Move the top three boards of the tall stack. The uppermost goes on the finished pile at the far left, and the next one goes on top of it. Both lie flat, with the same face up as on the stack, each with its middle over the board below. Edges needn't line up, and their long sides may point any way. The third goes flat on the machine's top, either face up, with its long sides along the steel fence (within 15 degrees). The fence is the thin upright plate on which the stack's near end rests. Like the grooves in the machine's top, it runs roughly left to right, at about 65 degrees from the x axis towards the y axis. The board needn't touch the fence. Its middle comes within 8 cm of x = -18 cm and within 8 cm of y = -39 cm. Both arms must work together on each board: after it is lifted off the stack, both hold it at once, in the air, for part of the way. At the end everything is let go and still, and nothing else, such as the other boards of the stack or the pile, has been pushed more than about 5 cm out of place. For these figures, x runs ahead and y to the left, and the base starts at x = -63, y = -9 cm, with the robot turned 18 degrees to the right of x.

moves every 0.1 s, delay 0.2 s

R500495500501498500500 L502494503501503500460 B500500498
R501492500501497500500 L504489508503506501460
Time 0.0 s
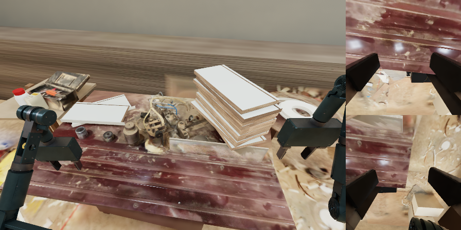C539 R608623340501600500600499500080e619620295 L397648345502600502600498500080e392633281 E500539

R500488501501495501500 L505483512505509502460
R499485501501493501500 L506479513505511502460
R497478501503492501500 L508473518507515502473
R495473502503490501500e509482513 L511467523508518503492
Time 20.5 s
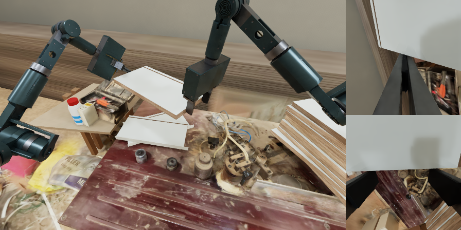C539 R522584363489599511568499573080e596554322 L452583428553569549453572449000e395577322 E500539

R498499502 L503499499 B499509507
R498499502 L504500498 B499505504
R498499501 L504500498
R498499501 L504499498
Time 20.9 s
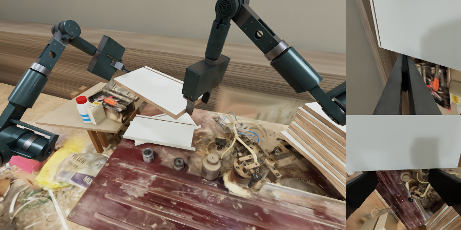C539 R522584363489599511568499573080e596554322 L452583428553569549453572449000e395577322 E500539

R498499501 L504499498
L503500498
R500499505501499502500 L502500500500500499500
R501499510502498503500 L501500502500498499500
R503507516504495504500 L499508503500496500500
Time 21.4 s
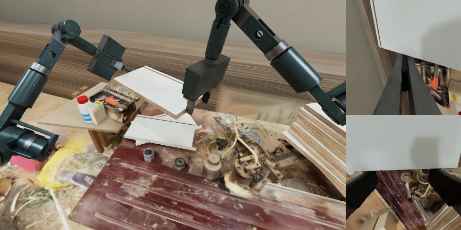C539 R522584363489599511568499573080e596555322 L452583428553569549453572449000e395578322 E500539

R504514521505493505500 L498516503500495500500
R505528522504493506500 L498530501500495500500
R505538522504492507500 L497541500500494500500
R506545519504492506500 L498548498499494499500
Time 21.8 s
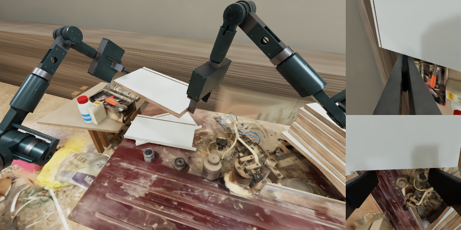C539 R524589370482597515563500578080e602559322 L449587431549569554457573446000e394582321 E500539

R505547517504493505500 L499550497499495499500
R504547517503494505500 L500551498499496500500
R502547517503494505500 L500552499499496500500
R501546519502494504500 L501548503499496500500
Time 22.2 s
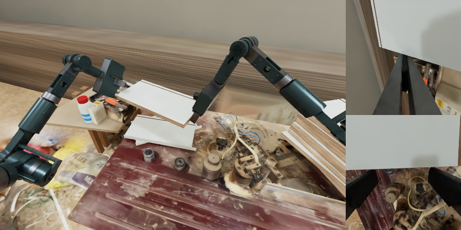C539 R527609379473594518554499584080e610573320 L447607431544569558463573442000e393596315 E500539

R501545520501495503500 L502548505499497500500
R500543521502496503500 L503545509500498499500
R499541520501497503500 L503544511500498499500
R498540514 L504542507
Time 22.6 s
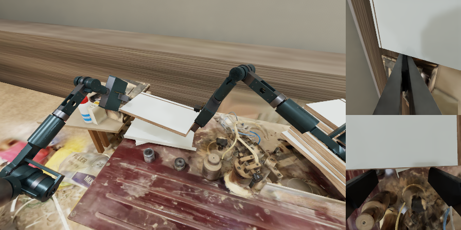C539 R529630388466592519548499588080e613583317 L445627434539569561466572440000e394605311 E500539

R497539508 L505541503
R496534503 L504537501
R496530500 L505532499
R496523500 L505526498
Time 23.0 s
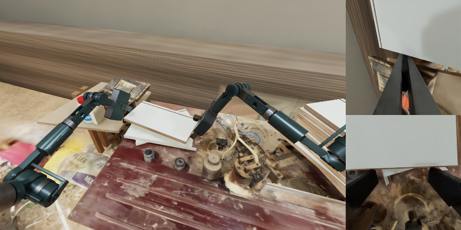C539 R530648394465592518546500589080e610590315 L444645437539568562467573440000e397607309 E500539

R496517500 L505521497
R496510500 L505514498
R497506500 L505509498
R497501501 L504504499
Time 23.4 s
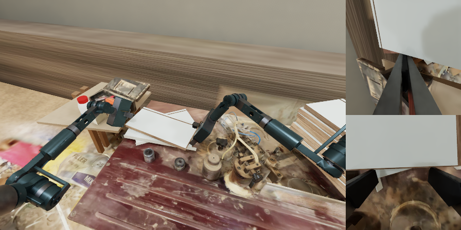C539 R530658393465592518546500589080e609594314 L445656437539569562467573440000e398609308 E500539

R496498501 L505501499
R496497501 L505500499
R496497501 L504500499
R496497501 L504500498
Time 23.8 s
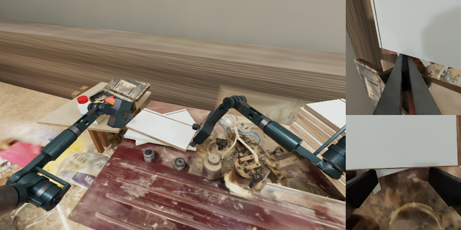C539 R530660393465592518546500589080e608595313 L445657437539568562467573440000e398609308 E500539

R496497501 L505500498
R496496501 L505500499
R496497501 L504500499
R501496498 L499499501
R507495495 L494498504
R509491495 L493493505
R510487495 L491488506
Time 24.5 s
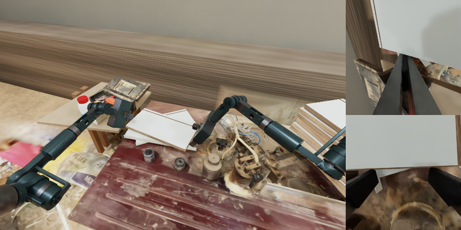C539 R530659393464591519546500589080e610595313 L445657437540568561467573440000e398609309 E500539

R510477496 L491476505
R509466496 L495465503
R509456496 L499456500
R509451495 L503450498
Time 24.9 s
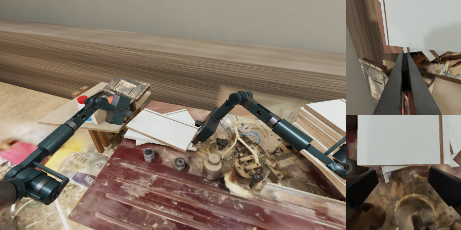C539 R532650390462591519545500589080e615593313 L444650438541569560467572440000e397606310 E500539

R511447492 L507446496
R513445488500502499500 L510443494500502500500
R516444482499505497500 L515443489500505500500
R518445475499507495500 L518444486501506500500
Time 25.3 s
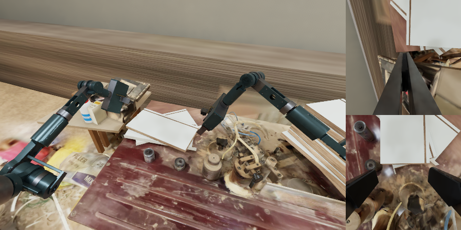C539 R536628386463591519546500589080e621585315 L445629437541569559467572439000e395601313 E500539

R519447469498508494500 L522445484501508500500
R518449465497509494500 L524447482501509500500
R518450463497511494500 L525448481501510500500
R518450462496511494500 L527449481501510500500
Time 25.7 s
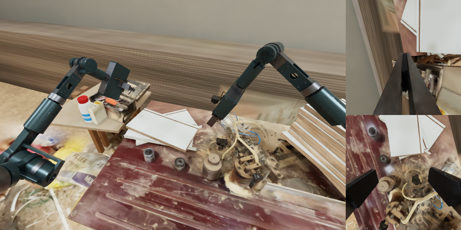C539 R544605374472594519555500583080e627574316 L453605430547569555461572443000e396593317 E500539

R517459463496510494500 L525457482501510500500
R516467464496510494500 L524466483500510500500
R511482475497508496500 L518481488500507500500
R506494484498505498500 L512493492501505500500
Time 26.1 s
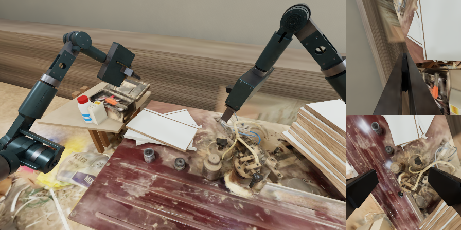C540 R552587357484598515569500573080e628563317 L464586422555569547453573450000e398585321 E500539

R503499492 L505499496
hold
hold
hold
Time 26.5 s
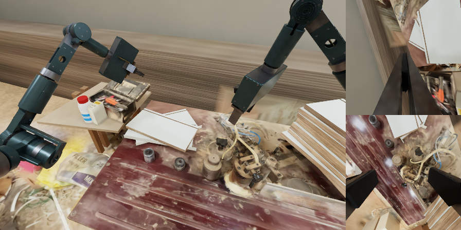C540 R555583350488598513573499568080e628560317 L468582419558568544450573454000e400581322 E500539

B499496494
B499491489
B499486484
B499482481
B500481480
B500481480
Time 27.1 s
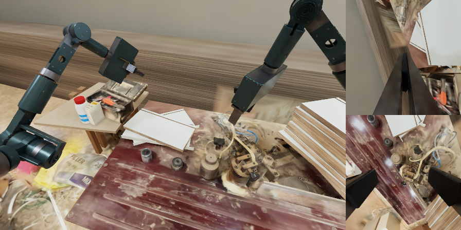C540 R554583350488598513573499568080e628560317 L468582419558568544450573454000e400581322 E500539

B501481480
B501481480
B501481480
B501481480
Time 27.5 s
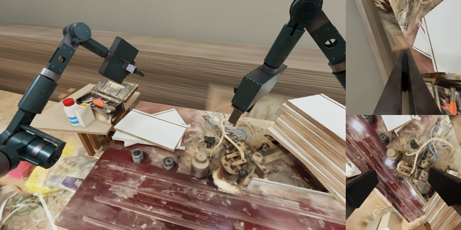C540 R554583350488598513573499568080e628560317 L468582419558568544450573454000e400581322 E500539

B501481480
B501481480
B501481480
B501481480
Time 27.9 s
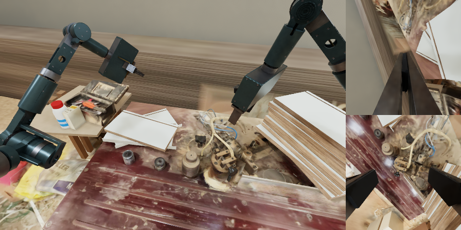C539 R554583350488598513573499568080e628560317 L468582419558568544450573454000e400581322 E500539

B501481480
B501481480
B501481480
B501481480
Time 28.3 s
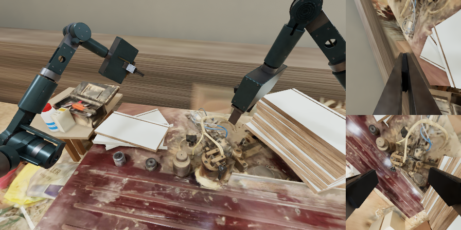C539 R554583350488598513573499568080e628560317 L468582419558568544450573454000e400581322 E500539

B501481480
B501481480
B501481480
B501481480
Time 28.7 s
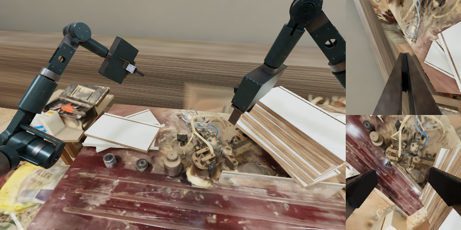C539 R554583350488598513573499568080e628560317 L468582419558568544450573454000e400581322 E500539

B500481481
B500481480
B500481480
B500481480
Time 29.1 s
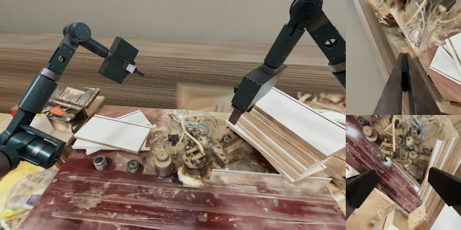C539 R554583350488598513573499568080e628560317 L468582419558568544450573454000e400581322 E500539

B499481480
B499481480
B499481480
B499481480
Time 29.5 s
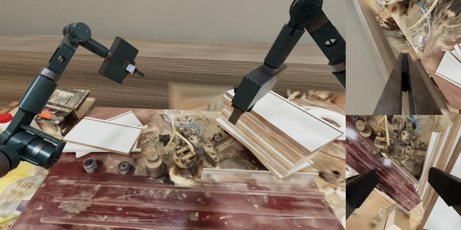C539 R554583350488598513573499568080e628560317 L468582419558568544450573454000e400581322 E500539

B499481480
B499481480
B499481480
B498481480
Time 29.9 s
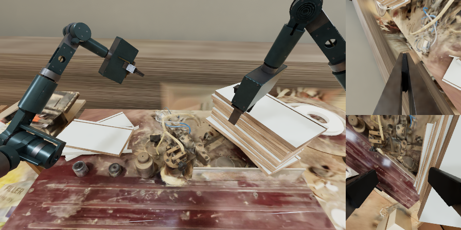C539 R554583350488598513573499568080e628560317 L468582419558568544450573454000e399581322 E500539

B498481480
B498481480
B499481480
B499481480
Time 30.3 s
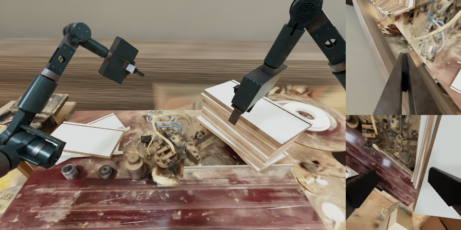C539 R554583350488598513573499568080e628560317 L468582419558568544450573454000e399581322 E500539

B499481480
B499481480
B499481480
B499481481
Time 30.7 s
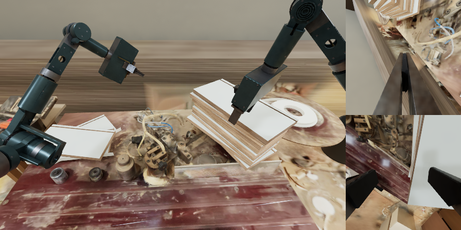C539 R554583350488598513573499568080e628560317 L468582419558568544450573454000e399581322 E500539

B499481481
B499481480
B498481480
B498481480
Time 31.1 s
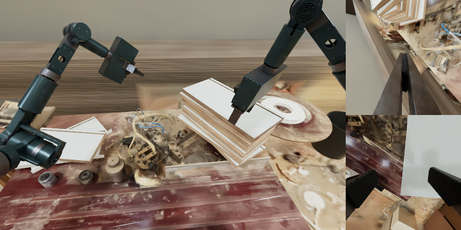C539 R554583350488598513573499568080e628560317 L468582419558568544450573454000e400581322 E500539

B498481480
B499481480
B499481480
B499481480
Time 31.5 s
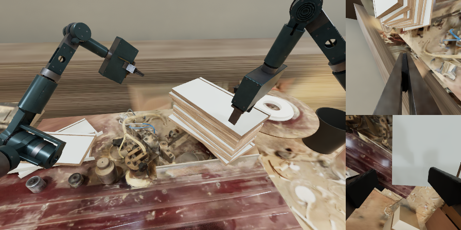C539 R554583350488598513573499568080e628560317 L468582419558568544450573454000e399581322 E500539

B499481480
B499480480
B499480480
B499480480
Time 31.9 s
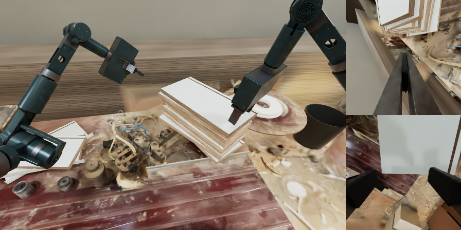C539 R554583350488598513573499568080e628560317 L468582419558568544450573454000e400581322 E500539

B499481480
B499486486
B499491491
hold
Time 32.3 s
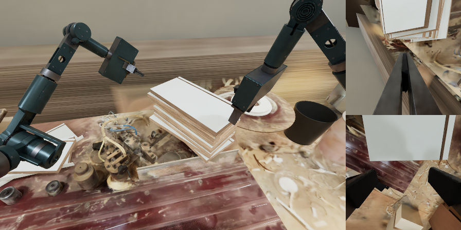C539 R554583350488598513573499568080e628560318 L468582419558568544450573454000e399581322 E500539

hold
hold
hold
hold
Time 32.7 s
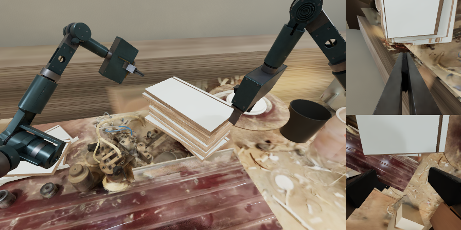C539 R554583350488598513573499568080e628560317 L468582419558568544450573454000e400581322 E500539

R500502500 L503502502
R500504501 L505505504
R500509502 L511509507
R499514503 L517513510
R499517504 L521517512
R499519504 L523518514
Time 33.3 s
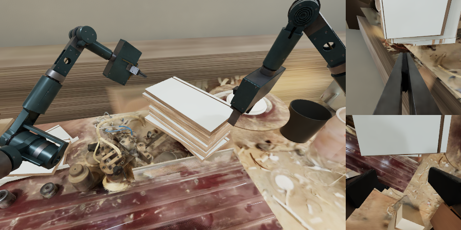C539 R554586351488598514573499568080e629562317 L472585421558568544450573454000e402581322 E500539

R498519504 L522517511499499500500
R498518504 L520516509
R496514505 L516513504
R494510506 L512510499
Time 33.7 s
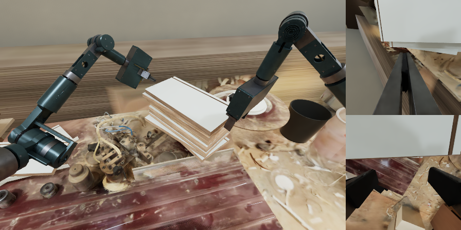C539 R553593353488598514573499568080e629566317 L481593427558569544450573453000e408579322 E500539

R494504507 L510506495e496504500
R492500508 L509502491e493504500
R492499507 L506501492
R494499506 L506501494
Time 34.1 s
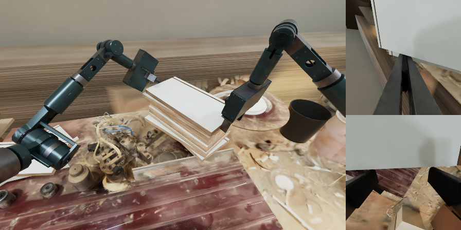C539 R552597356489598513573499568080e628567317 L486595426558569545450573453000e410579322 E500539

R496499504 L505501496
R497499502 L503501497
R498499502 L504500497
R498500502 L504501497
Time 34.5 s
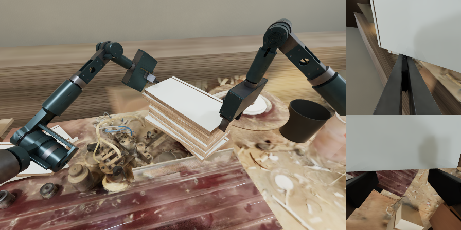C539 R551597356490599511573499569080e625567318 L485595426556569547450573453000e409580322 E500539

R498500502 L504501497
R498499502 L504500497
R498499502 L504500497
R498500501 L504501498
R498496501 L504497498
R498492502 L503493497
R499484502 L503485498
R499477501501500501500 L503478499
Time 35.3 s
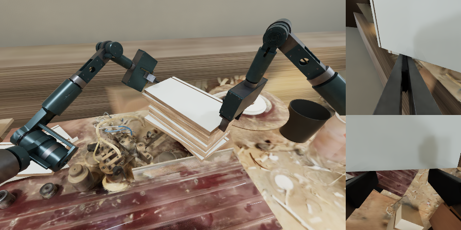C539 R551597356490599511573499569080e625566318 L485595426556569546450572452000e409580322 E500539

R498482501 L503481499
R498488502 L503487498
R498493502 L504494498
R498497501 L504498498e496497501
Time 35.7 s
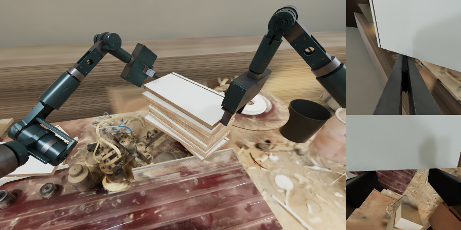C539 R551590356490599512572499569080e624563319 L485589426556569546450572452000e409576323 E500539

R498499501 L503499498e496498501
R498499502 L502499498
R498499502 L504499498
R498499501 L504499498
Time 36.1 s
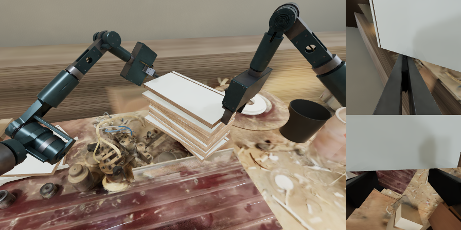C539 R551589356490599512572499569080e624562319 L485588426556569546450572452000e408574323 E500539

R498499501 L503500498
R498499502 L503500498
R498499502 L503499498 B499504505
R498499501 L504499498 B499509510
R498499501 L504499498 B499514513
R498499501 L503499498 B499517515
R498499502 L503499498 B500519516
R498499502 L504499498 B500519517
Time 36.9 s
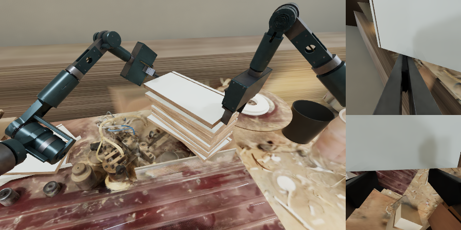C539 R551589356490599512572499569080e624562319 L485588426556569546450572452000e408574324 E500539

R499499501 L504499498 B500519517
R499499501 L503499498 B500519517
R498499502 L503499498 B500519516
R498499502 L503499498 B500519516
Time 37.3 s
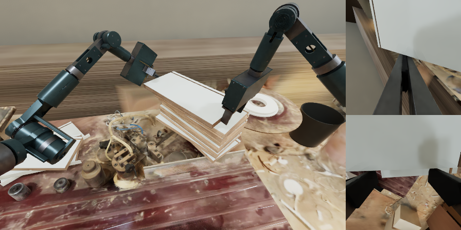C539 R551589356490599512572499569080e624562319 L485588426556569546450572452000e409574324 E500539

R498499501 L503499498 B500519516
R498498501 L503500498 B501519517
R498498501 L504500498 B501519517
R498499502 L504499498 B501519517
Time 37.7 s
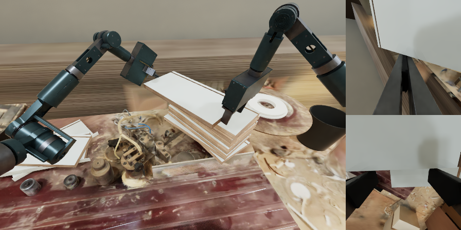C539 R551589356490599512572499569080e624562319 L485588426556569546450572452000e408574324 E500539

R498499502 L503499498 B500519517
R498499501 L503499498 B500519516
R498499501 L503499498 B500519516
R498499501 L503499498 B500519516
